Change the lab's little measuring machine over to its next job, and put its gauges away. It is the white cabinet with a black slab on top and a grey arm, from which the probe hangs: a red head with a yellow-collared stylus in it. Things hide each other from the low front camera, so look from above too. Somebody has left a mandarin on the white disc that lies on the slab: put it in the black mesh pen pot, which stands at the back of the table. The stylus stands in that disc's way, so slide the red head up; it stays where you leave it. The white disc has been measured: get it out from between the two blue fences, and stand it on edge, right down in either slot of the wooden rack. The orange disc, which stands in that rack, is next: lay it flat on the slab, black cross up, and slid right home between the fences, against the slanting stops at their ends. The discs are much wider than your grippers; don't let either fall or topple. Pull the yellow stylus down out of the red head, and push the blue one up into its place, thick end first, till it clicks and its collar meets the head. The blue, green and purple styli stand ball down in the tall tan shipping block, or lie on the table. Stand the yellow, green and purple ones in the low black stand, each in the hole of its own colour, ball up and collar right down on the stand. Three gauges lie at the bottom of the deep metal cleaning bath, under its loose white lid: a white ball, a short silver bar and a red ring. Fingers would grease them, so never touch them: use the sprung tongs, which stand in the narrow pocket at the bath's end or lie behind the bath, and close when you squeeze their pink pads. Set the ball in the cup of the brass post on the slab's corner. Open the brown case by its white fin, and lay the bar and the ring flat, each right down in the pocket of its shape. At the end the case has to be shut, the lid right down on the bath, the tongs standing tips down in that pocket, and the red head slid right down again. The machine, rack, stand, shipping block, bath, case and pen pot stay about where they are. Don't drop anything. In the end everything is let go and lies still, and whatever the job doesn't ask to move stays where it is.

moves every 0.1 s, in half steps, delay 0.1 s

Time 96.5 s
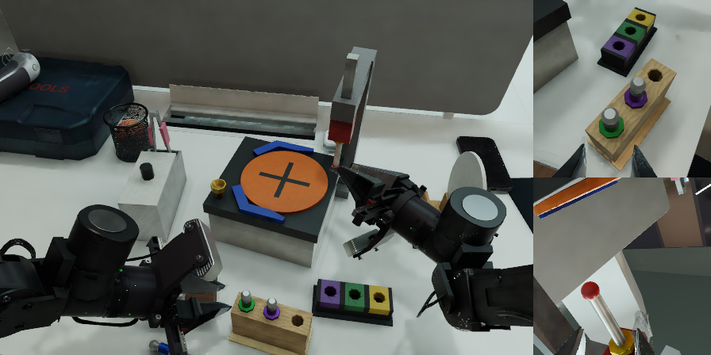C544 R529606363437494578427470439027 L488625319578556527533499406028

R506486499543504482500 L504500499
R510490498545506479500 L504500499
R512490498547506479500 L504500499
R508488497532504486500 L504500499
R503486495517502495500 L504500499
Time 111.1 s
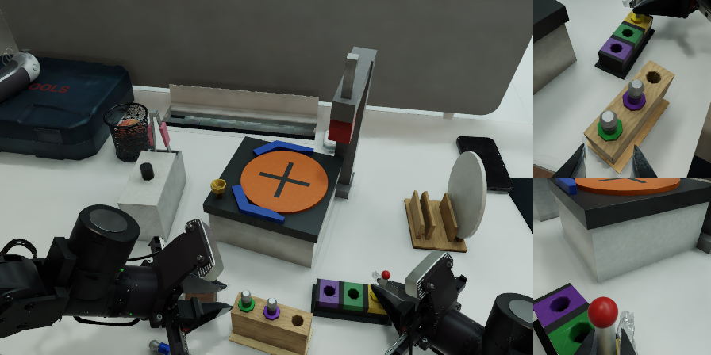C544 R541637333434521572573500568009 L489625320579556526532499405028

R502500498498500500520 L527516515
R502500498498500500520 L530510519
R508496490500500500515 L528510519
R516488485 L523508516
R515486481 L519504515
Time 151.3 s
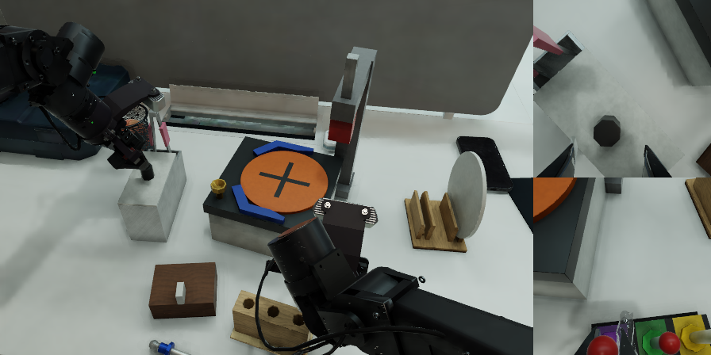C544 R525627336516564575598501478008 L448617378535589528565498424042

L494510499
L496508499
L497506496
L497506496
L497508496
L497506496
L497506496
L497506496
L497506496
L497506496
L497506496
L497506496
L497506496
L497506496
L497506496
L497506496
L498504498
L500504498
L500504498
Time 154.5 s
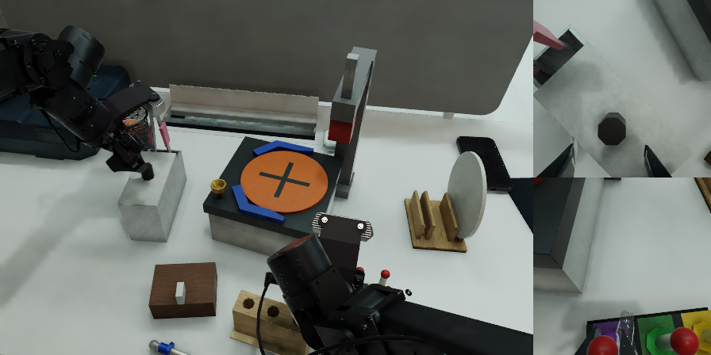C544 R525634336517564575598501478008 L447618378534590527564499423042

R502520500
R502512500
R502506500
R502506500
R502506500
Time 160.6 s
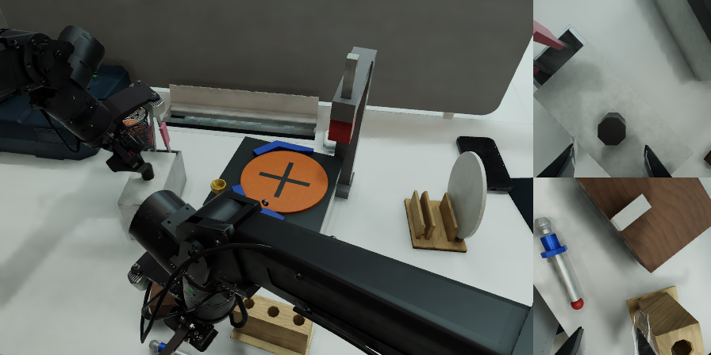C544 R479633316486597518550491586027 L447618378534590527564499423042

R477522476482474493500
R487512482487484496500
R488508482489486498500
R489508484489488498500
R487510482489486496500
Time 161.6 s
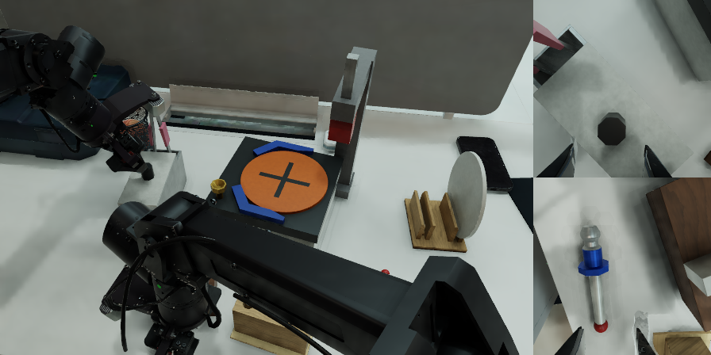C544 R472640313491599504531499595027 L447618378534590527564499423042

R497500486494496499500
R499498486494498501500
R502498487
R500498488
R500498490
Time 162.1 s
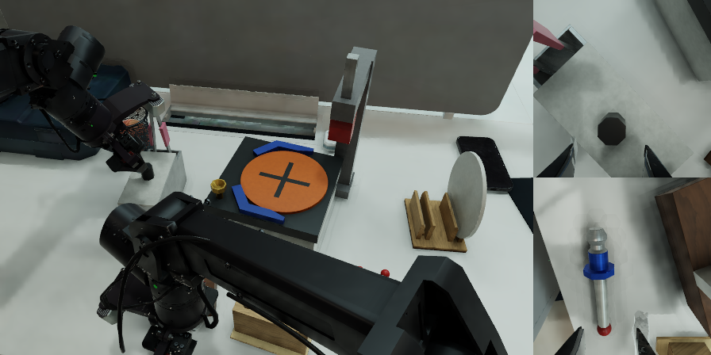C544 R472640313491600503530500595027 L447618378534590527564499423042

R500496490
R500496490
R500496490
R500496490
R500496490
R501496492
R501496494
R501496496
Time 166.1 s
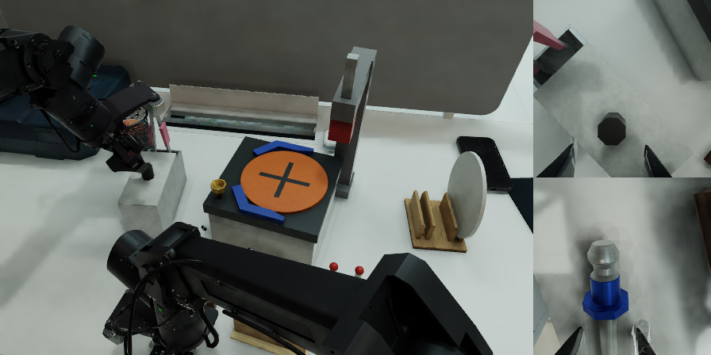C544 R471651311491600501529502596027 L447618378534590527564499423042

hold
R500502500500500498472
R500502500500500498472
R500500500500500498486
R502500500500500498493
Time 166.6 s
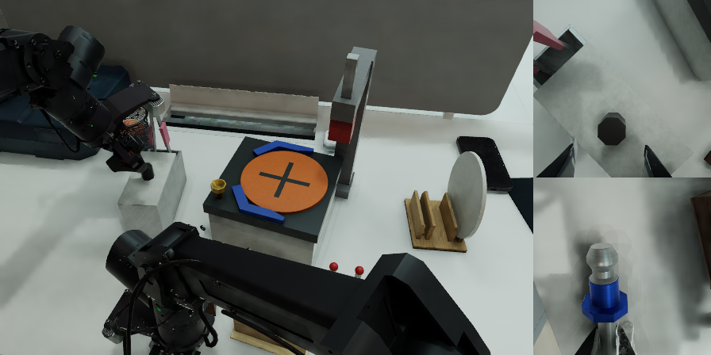C544 R471651311491600501529501596008 L447618378534590527564499423042

R502500498500500500493
R502500498500500500493
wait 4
R504472497
R504446497
R526426489506508511493
R545422481513516524493
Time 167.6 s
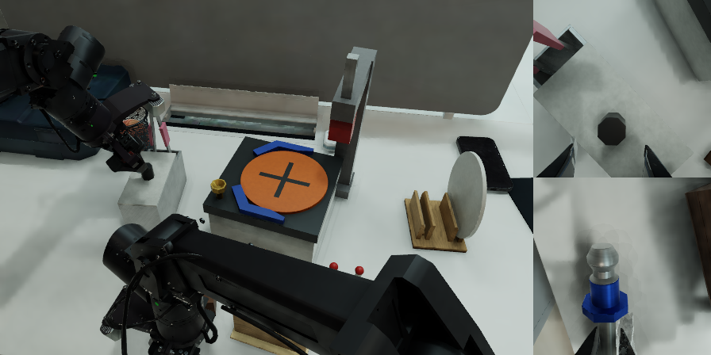C544 R473644310490599502529501596008 L447618378534590527564499423042

R560430483518522529493
R555438492520524533493
R555446500524522532493
R554448506526520532493
R552452515528518531493
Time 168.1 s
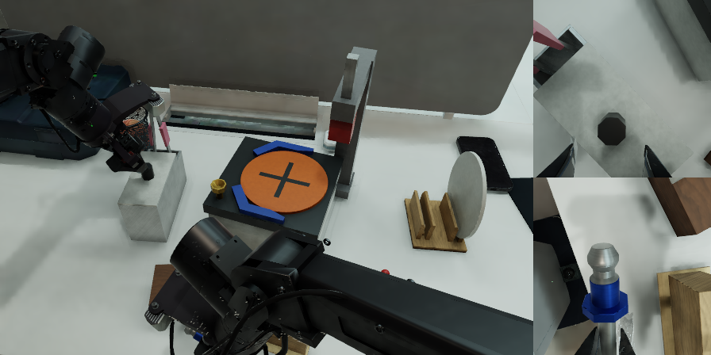C544 R488631306472594518543495590008 L447618378534590527564499423042

R551454521530516531493
R550458529532516531493
R549460534534514530493
R546462542534512530493
R541464545532510531493
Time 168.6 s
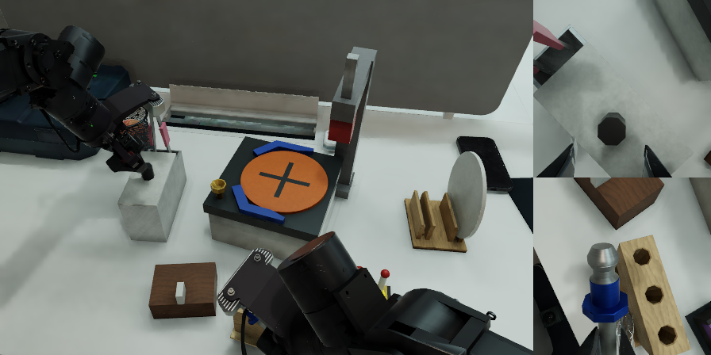C544 R502623309456579543557487581008 L447618378534590527564499423042

R538464554532512531493
R537464558534510530493
R535464567534512530493
R534466571534512530493
R518470552524506522493
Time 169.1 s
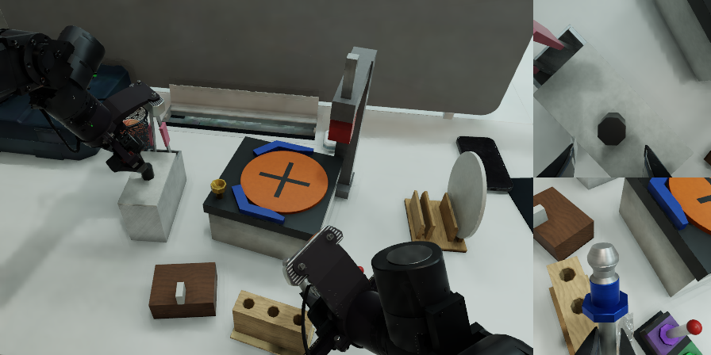C544 R514619323448554566571484569008 L447618378534590527564499423042

R510474541519504517493
R508478541517504515493
R511482539517506513493
R508480533514504512493
R505480528512502512493
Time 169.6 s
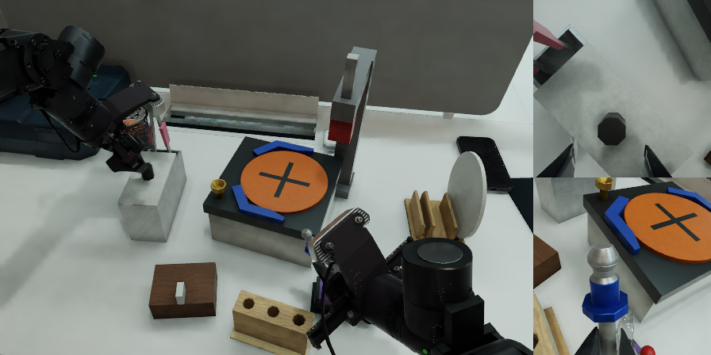C544 R518617330446542573575484564008 L447618378534590527564499423042

R505484528512504510493
R505484528510504510493
R507484529510504510493
R507484529512504510493
R505484529512504510493
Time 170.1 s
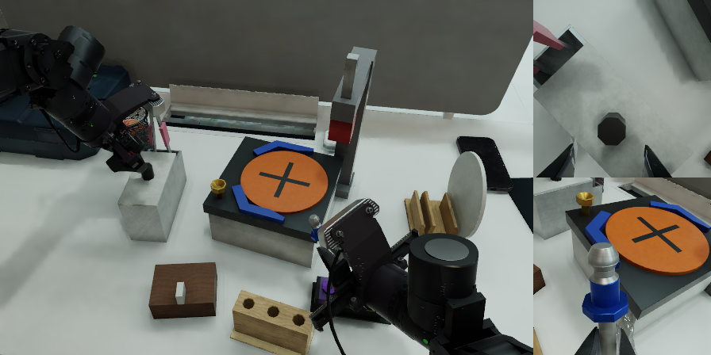C544 R519616335447536577578485561008 L447618378534590527564499423042

R505484529512504510493
R508482531510504510493
R508482531510504510493
R507482529512506510493
R508478541515508514493
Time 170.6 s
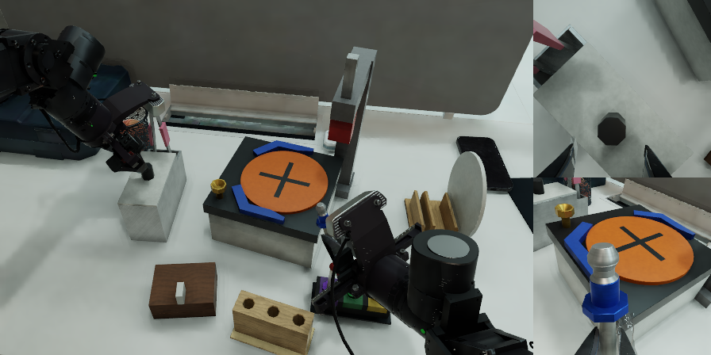C544 R521616341448529580581487557008 L447618378534590527564499423042

R512478555517510515493
R516478562517512517493
R516472562520512519493
R514472563519512517493
R514474563519514517493
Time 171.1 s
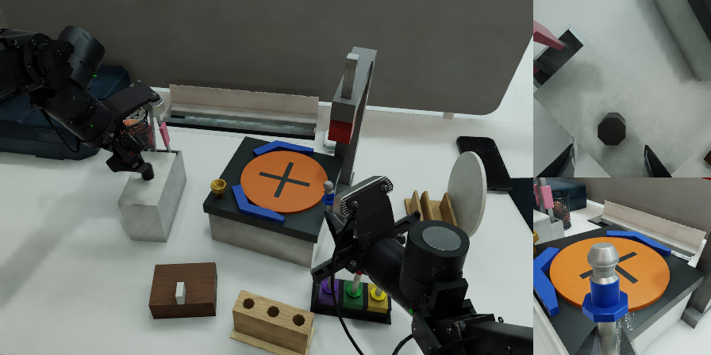C544 R523616353452517586586492550008 L447618378534590527564499423042

R513476561517514515493
R514476554515512516493
R512476543512510512493
R510480535512508510493
R507484529512508508493
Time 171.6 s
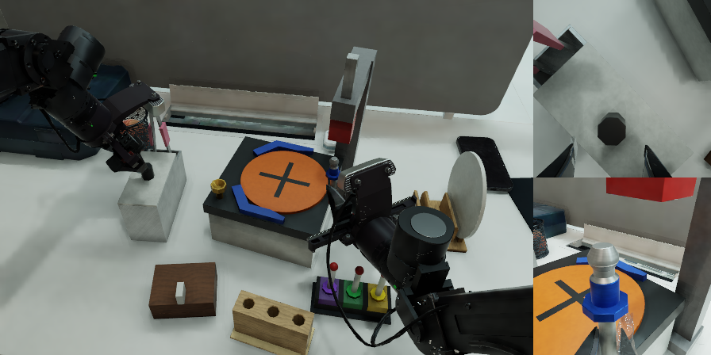C544 R525615364458507590590496543008 L447618378534590527564499423042

R507484527509506506493
R505482517507504505493
R505482515507504505493
R507486517507506505493
R508486521509506504493
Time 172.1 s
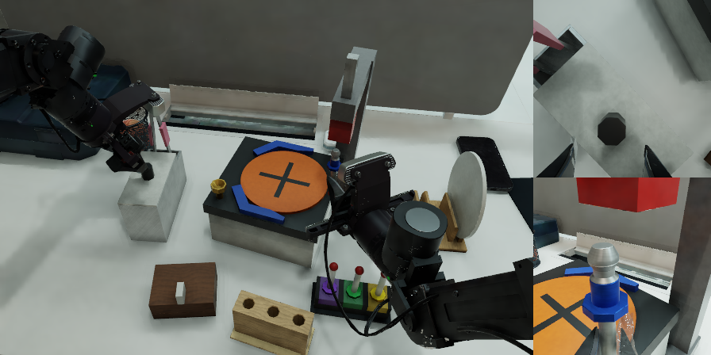C544 R526615368460504592592498540008 L447618378534590527564499423042

R506486521509504506493
R505484517507504505493
R506484511507504505493
R505486507507502503493
R503488506
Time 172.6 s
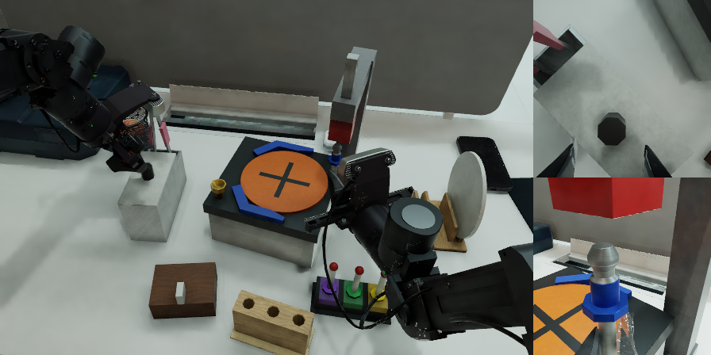C544 R526614370462502593593499538008 L447618378534590527564499423042

R503488504
R503486504
R503486504
R503488504
R503488504
R503486504
R503488504
R503488504
R503488504
R503488504
R503488504
R503490504
R502492502
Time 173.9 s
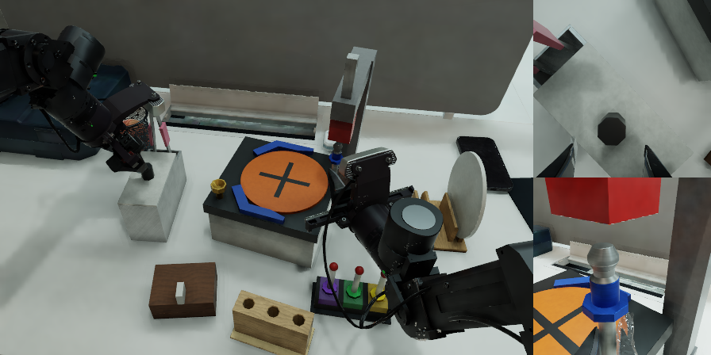C544 R526613371462500593593498538008 L447618378534590527564499423042

hold
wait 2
R500488500498502500493
R502478500
R500474500
R500478500
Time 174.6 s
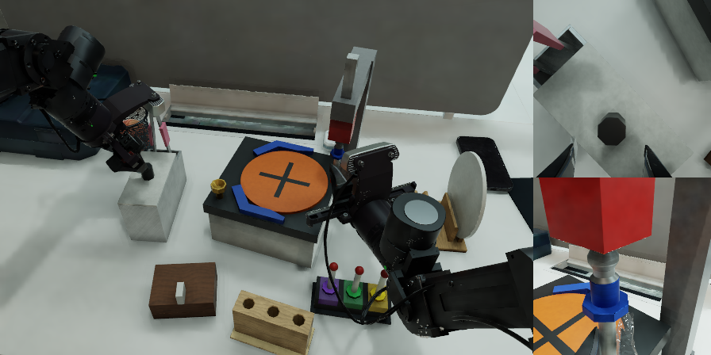C544 R527610371463499593593499537008 L447618378534590527564499423042

R500478500500500500493
R500470498504500501493
R500458498509500502493
R500452498513500502493
R500444498515500503493
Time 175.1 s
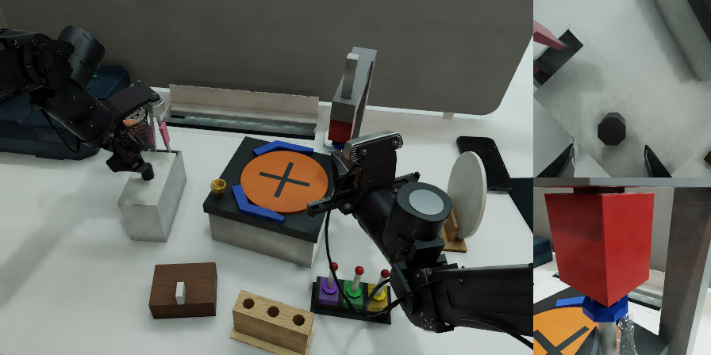C544 R527606371463499593593499537008 L447618378534590527564499423042

R502430498521500504493
R502436498519502505493
R501452496517502503493
R502462498511502502493
R502472498508500501493
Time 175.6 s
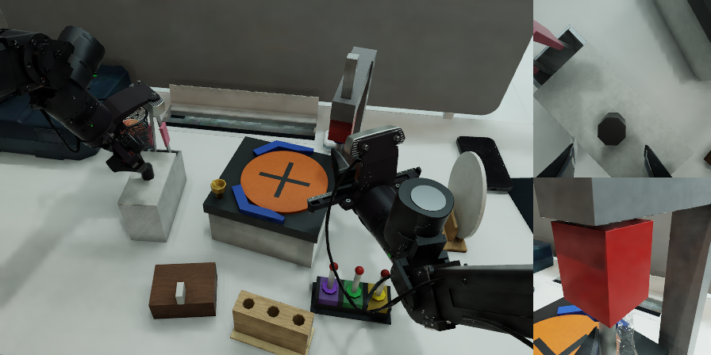C544 R527604371463497593593499537008 L447618378534590527564499423042

R500478500506500501493
R500476500506500501493
R500482500504500499493
R500488500502500500493
R500494500500500500493
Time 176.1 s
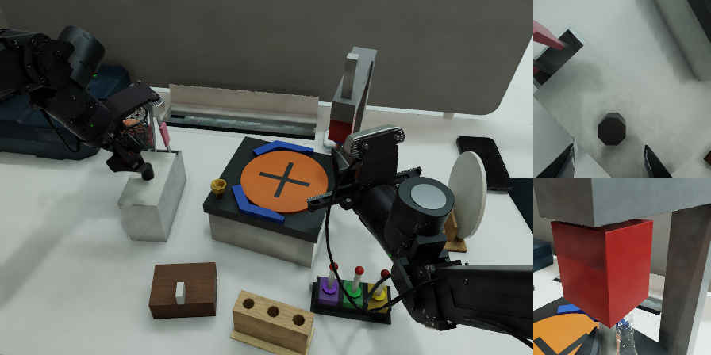C544 R527604371463498593593499537008 L447618378534590527564499423042

R500500502498500498493
hold
hold
hold
hold
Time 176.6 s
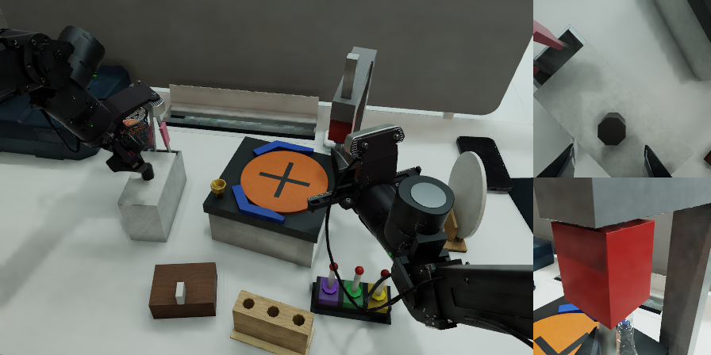C544 R527604371462499593593499538008 L447618378534590527564499423042

hold
hold
hold
R500502500
R500504502
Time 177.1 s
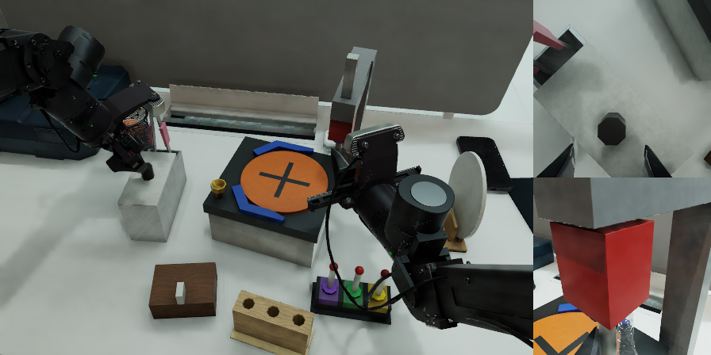C544 R527604371462499593593499538008 L447618378534590527564499423042

R500502502500502500521
R500502500500502500521
R500504500498500500515
R498506498
R496506499
R497506496
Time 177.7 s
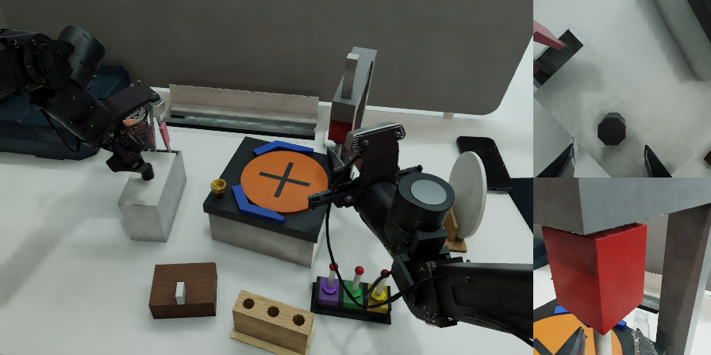C544 R527603371464499593593499536027 L447618378534590527564499423042

R497506496
R507506470
R516506444
R513488441496488499500
R505472452493476497500
R497464464487464494509
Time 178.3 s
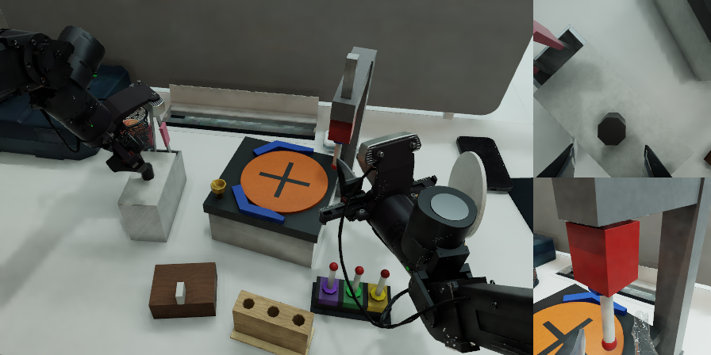C544 R530601363461500592592499539027 L447618378534590527564499423042

R493466473480458493509
R495462471480456491510
R498462466482456489506
R504468467483456485508
R509472470485456483506
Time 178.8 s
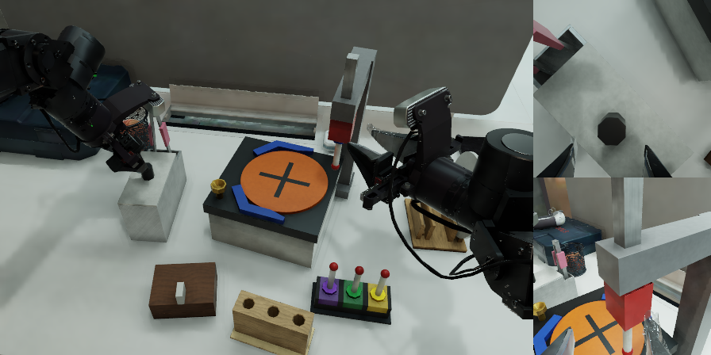C544 R532586358434512574574499567042 L447618378534590527564499423042

R510494486487456484508
R509512502489456486506
R504534520490458490500
R496534523493460493500
R494530521493466495500
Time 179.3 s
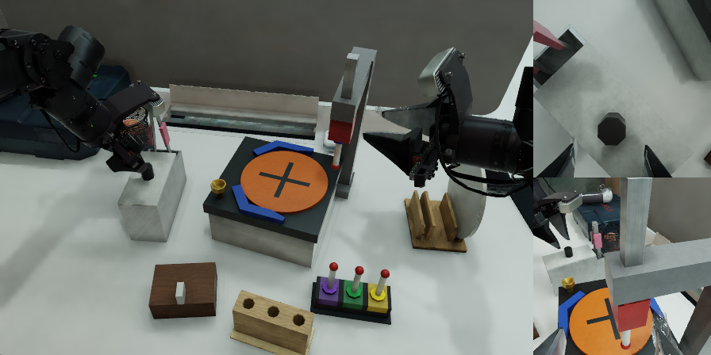C544 R535584361418523552553497585050 L447618378534590527564499423042

R492524514496474499500
R491520508496480501500
R491516508496482503500
R493514505496484503500
R492514503496486503500
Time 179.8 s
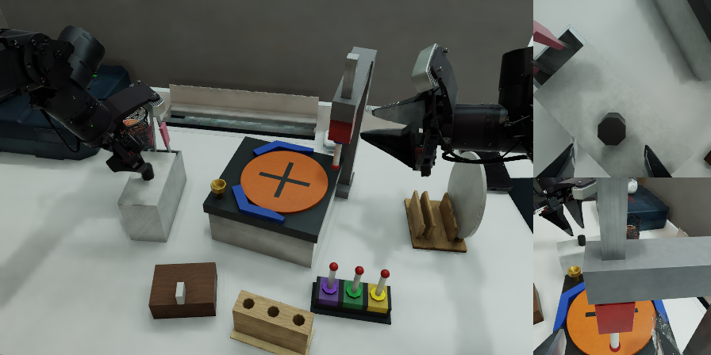C544 R535588367411526538539497592050 L447618378534590527564499423042

R492512503494486503500
R493512505494486503500
R494512499495488505500
R493510493497492505500
R493504493497494505500
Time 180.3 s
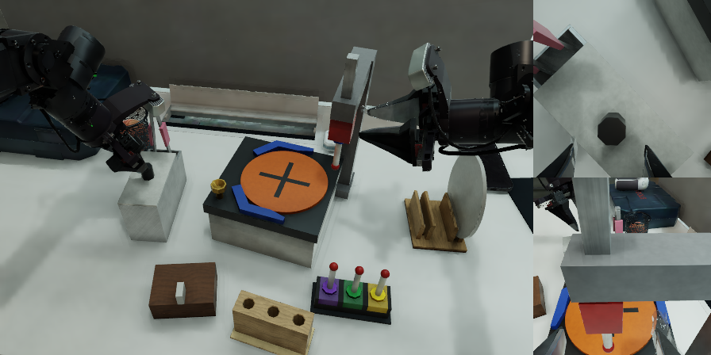C544 R534589369409528532533497594050 L447618378534590527564499423042

R495502493497496505500
R495504493497496505500
R495504493497496505500
R495504493497496505500
R495504493497496505500
R493504493497496505500
R495504493497496505500
R495504493497496505500
R495504493497496505500
R495504493497496505500
R495504493497496505500
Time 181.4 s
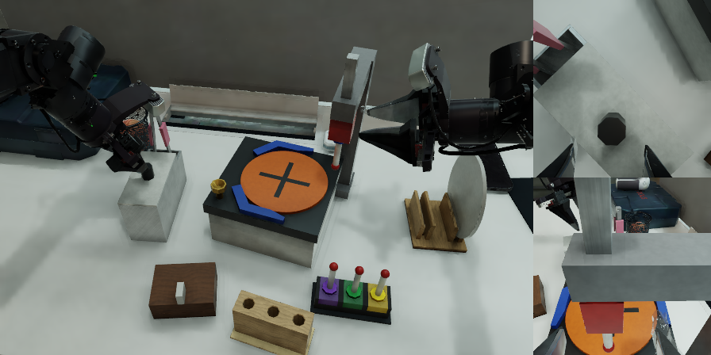C544 R534589369409527532533497594050 L447618378534590527564499423042

R495504495497496505500
R495504497
R498502498
hold
hold
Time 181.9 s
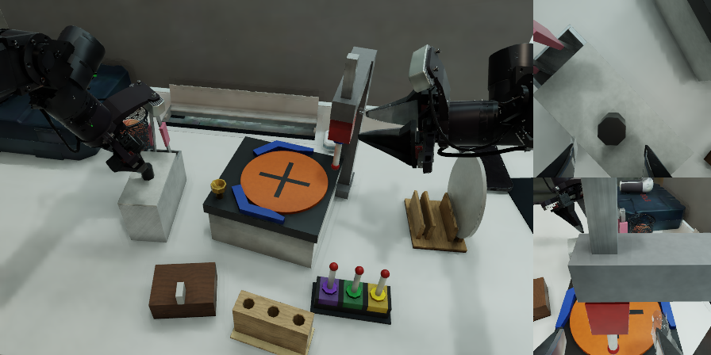C544 R534589368408526531531499595050 L447618378534590527564499423042

hold
hold
hold
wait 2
R485504505
R473508509
